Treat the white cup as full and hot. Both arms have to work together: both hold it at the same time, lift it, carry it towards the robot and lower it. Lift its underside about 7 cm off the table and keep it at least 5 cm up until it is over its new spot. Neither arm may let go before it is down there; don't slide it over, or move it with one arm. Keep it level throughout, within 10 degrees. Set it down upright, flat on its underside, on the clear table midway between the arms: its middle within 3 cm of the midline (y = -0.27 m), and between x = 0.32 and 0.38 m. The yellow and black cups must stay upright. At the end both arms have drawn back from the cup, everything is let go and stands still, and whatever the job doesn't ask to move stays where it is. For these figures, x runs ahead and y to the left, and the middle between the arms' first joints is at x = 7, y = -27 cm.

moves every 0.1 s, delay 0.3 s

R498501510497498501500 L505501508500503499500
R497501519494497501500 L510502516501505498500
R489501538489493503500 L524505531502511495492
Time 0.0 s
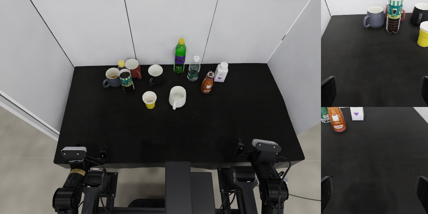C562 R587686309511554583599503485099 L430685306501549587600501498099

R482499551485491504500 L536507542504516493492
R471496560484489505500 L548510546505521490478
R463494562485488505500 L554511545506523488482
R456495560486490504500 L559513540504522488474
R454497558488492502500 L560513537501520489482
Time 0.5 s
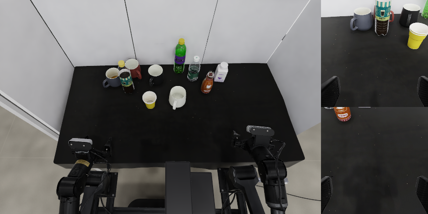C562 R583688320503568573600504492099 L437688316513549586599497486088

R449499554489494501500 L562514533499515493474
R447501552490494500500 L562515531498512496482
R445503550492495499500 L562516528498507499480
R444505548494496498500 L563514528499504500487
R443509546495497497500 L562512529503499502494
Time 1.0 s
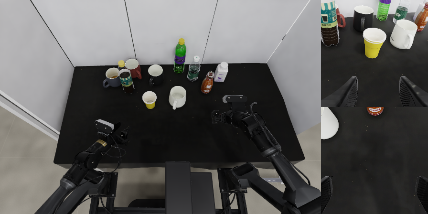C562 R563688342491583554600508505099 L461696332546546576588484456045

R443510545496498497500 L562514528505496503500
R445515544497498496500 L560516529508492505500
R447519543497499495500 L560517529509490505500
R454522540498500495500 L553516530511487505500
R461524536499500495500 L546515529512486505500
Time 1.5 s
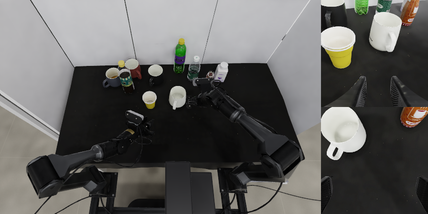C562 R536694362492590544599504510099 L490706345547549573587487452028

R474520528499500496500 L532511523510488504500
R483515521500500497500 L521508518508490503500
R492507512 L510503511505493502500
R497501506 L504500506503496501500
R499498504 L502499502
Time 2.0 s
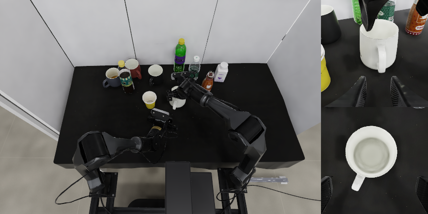C562 R520705374496591540599499511099 L508713356532542585594499465028

R499497503 L502499501
R499497503 L501499500
R499497503 L501498500
R500498502
hold
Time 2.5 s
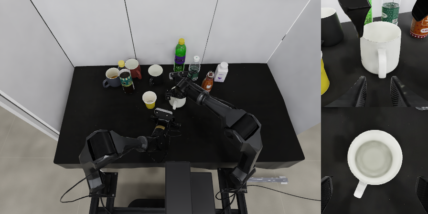C562 R520705375497591541599499511099 L509714357529541586595501468028

hold
hold
hold
R501503502 L502507501500499500500
R501507503500499500500 L504513501500498500500
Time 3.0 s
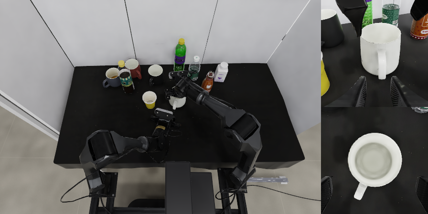C562 R520705376497591541599498511099 L509713357529540587595501468028

R502514507 L506519506500497500500
R502521511500498500500 L508520510500497499500
R501530514 L509517519
R502535516 L510514525
R502534516 L508510528
R503531515 L508510525
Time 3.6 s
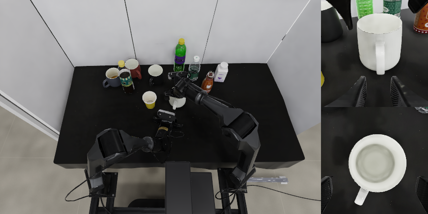C562 R519709378497591541599498512099 L511720359526541588596503471028

R503523512 L507509518
R503517508 L505507512
R503510505 L503505506
R503506503 L502503503
R504504502 L502502501
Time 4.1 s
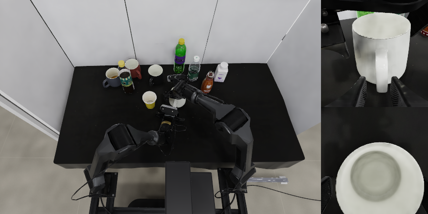C562 R518721383497591541599498513099 L514724369524539589596503472028

R504503501 L501502500
R504503501 L501502500
R503502501 L501502500
R502501501
hold
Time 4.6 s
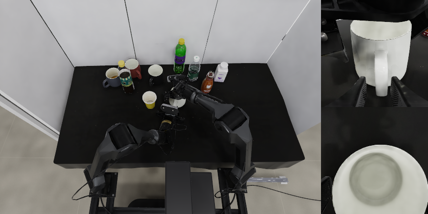C562 R518722384497591541599498513099 L514724370525540588596503472028

hold
hold
hold
R500500500500500500477 L500500500500500500471
R500500500500500500477 L500500500500500500471
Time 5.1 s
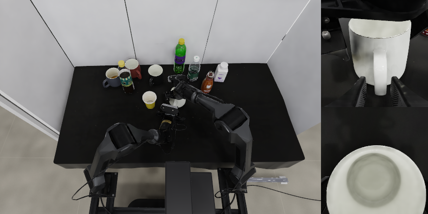C562 R519722384497591541599498513099 L514725370526541588596502471028

R500500499500500500487 L500500500500500500486
R500500499500500500488 L499500500500500500487
R500500500500500500488 L499500500500500500487
R500495500 L499496500
R500491499 L499491500
R500479499 L499479500
R500466500 L500467500
R499455501 L499456501
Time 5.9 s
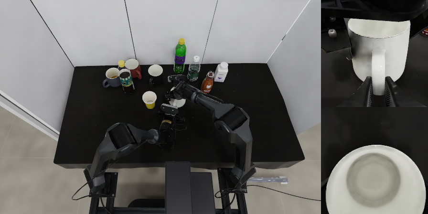C562 R519722384496591541599498513089 L515725370526541588596501471014

R499449502 L499451503
R499456501 L499457503503500501490
R499464501 L499465502503500501490
R499476500 L499477501
R499484500 L499485501
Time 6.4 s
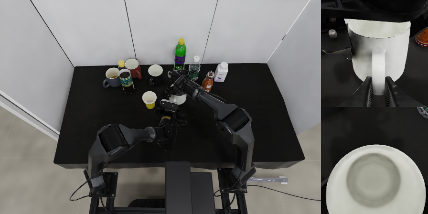C562 R519710384497592540599498512089 L515713370526542587596500471014

R499487500 L500488501
R500488500 L500489502
R500488500 L500489502
R500488500 L500489501
R499490500 L500491501
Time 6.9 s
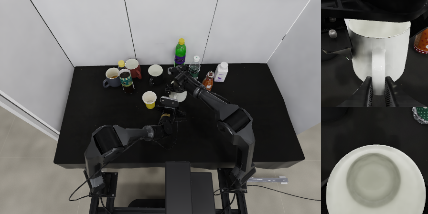C562 R519707384497592540599498513089 L514710370526543587596500471014

R499493501 L500493501
R499496500 L500496501
R499498500 L500498500
hold
hold
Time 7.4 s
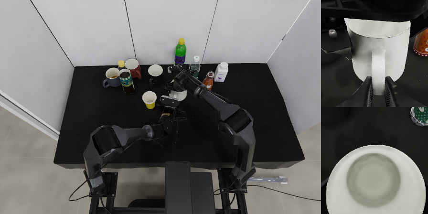C562 R519705384497591541599498512089 L514707370526541587596501471014

hold
hold
R499500496 L498500496
R497500492 L497500492
R494501483 L493501483
R491503475 L489502475
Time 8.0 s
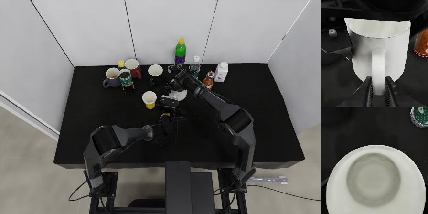C562 R519704384496591541599498513089 L514707370526541588596501471014

R487505467 L486504467
R484505464 L483504463
R483505462 L481504461
R482505461 L481503461
R483505461 L482503460
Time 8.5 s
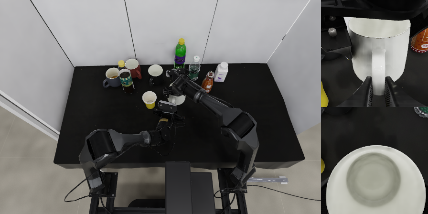C562 R516703376497591541599498512089 L512706361526540588596501471014

R483505461 L482503460
R485506464 L484504464
R487506468 L486504467
R491510476 L489508475
R494514483 L492512482
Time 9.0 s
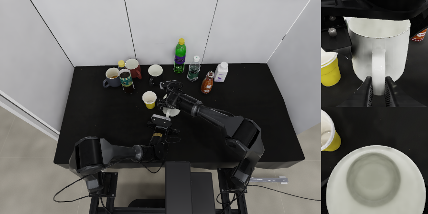C562 R509702360496591542599498513089 L505705345526539588596502472014

R497525490 L496523490
R499535496 L497532495
R500542499 L498539498
R499545500 L497543499
R499541500 L497539499
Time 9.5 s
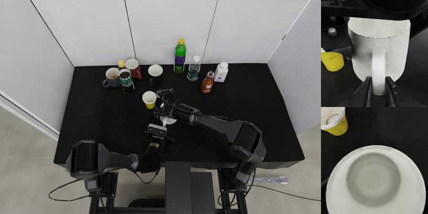C562 R506705351497591542599498512089 L502708337526539588596502471014

R499536500 L496534500
R500528500 L496525500
R500523500 L496520500
R499516500 L495514500
R499513500 L495510500
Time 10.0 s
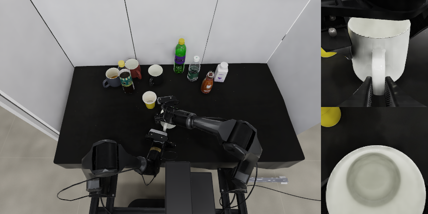C562 R507718351497591542599498512089 L502721336526539588596501471014

R500511500 L495508500
R500510500 L495508500
R500510500 L495508500
R500510500 L496508500
R500509500500500499514 L496506500498499501517
R501506500500500498511 L497504500499499500517
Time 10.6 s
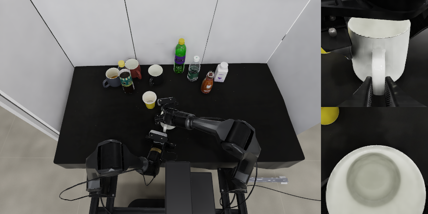C562 R507721351497591542599498512089 L502724337526539588596502471014

R502504499500500498507 L498503500499499500512
R501503497 L498502500
R501502497 L498503499
R501502497 L498503499
R501501498 L499502499
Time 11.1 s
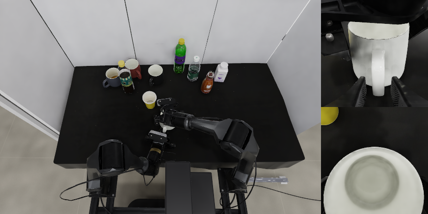C562 R506723352497590543599497513098 L502725337526539588596502471029

R500501498 L499502500
L499502500
L500502499
hold
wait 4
R501491496 L499498493
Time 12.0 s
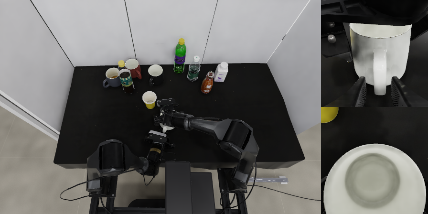C562 R506723351497590543599497513098 L501725337525539588596502472029

R501482492 L497495488
R502463483 L491487476500502500520
R501446477 L485480467500503500520
R512439476501496502500 L480472463500507501535
R525441476501493502500 L477468463501510501527
R548453481501487502500 L477468468501513502538
R568465484501482500500 L478471473501514502526
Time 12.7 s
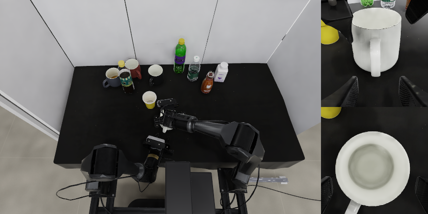C562 R508713345498591542599496512098 L499722327529542586595500468054

R567480490501482500500 L483477481501512502512
R556487495501484500500 L487483487500510502500
R530493498502490501500 L492490493500506502500
R512495501502494502500 L496496497500503501500
R502496502502498502500 L499499499
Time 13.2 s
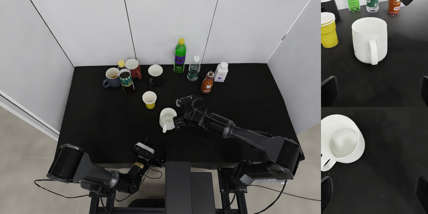C562 R529697338490591540595497530098 L492711314543542580588501453098

R500497503502499502500
R500497503
R500496503
R500497502
R500498501
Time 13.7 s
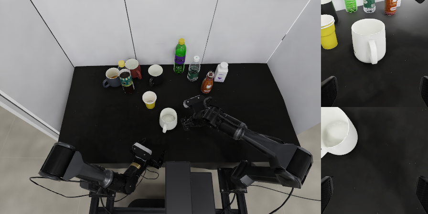C562 R535696337487591539593498537098 L491709313545543578587501450098

hold
hold
hold
hold
hold
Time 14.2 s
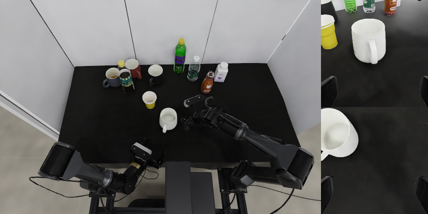C562 R535695338485590540593499537098 L491709313545543578586501450098

hold
hold
hold
hold
hold
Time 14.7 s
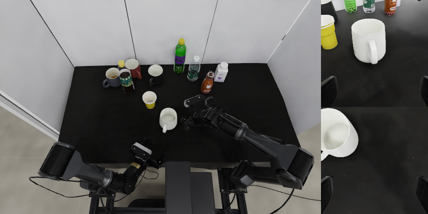C562 R535695338485590540593499537098 L491709313545543578586501450098

hold
hold
hold
hold
hold
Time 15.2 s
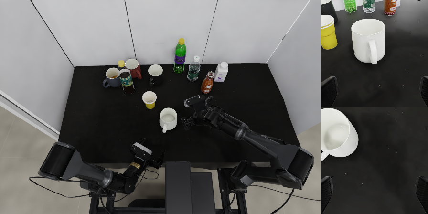C562 R535695338485590540593499537098 L491709313545543578586501449098

done
